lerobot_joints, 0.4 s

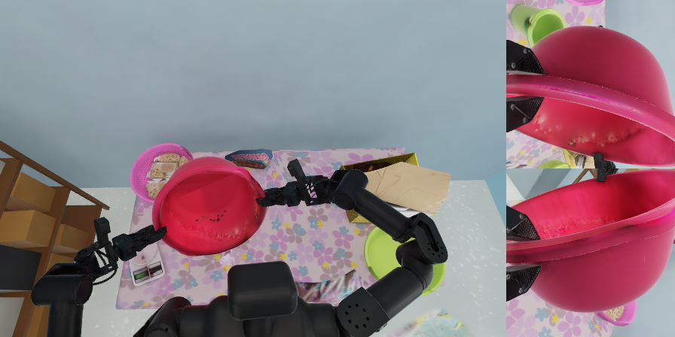R joints -77 -60 71 -114 -99 46 18, 410 -17 394, 6 85 -52, 82 -34 -46, 27. L joints 59 48 80 -132 84 60 -40, 295 351 401, 55 -66 -52, -48 -75 45, 26. Camera 65 -3 1370, 44 1 -90, -1 -100 -2
{"right_j1.pos": -77.0, "right_j2.pos": -60.4, "right_j3.pos": 71.1, "right_j4.pos": -113.8, "right_j5.pos": -98.9, "right_j6.pos": 46.2, "right_j7.pos": 18.1, "right_grip.pos": 27, "left_j1.pos": 59.2, "left_j2.pos": 48.0, "left_j3.pos": 80.1, "left_j4.pos": -131.9, "left_j5.pos": 83.9, "left_j6.pos": 60.3, "left_j7.pos": -40.1, "left_grip.pos": 25}

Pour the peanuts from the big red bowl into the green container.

{"right_j1.pos": -76.1, "right_j2.pos": -57.9, "right_j3.pos": 70.7, "right_j4.pos": -113.8, "right_j5.pos": -94.3, "right_j6.pos": 41.3, "right_j7.pos": 17.9, "right_grip.pos": 0, "left_j1.pos": 58.2, "left_j2.pos": 46.0, "left_j3.pos": 78.6, "left_j4.pos": -131.7, "left_j5.pos": 78.0, "left_j6.pos": 54.9, "left_j7.pos": -43.0, "left_grip.pos": 0}
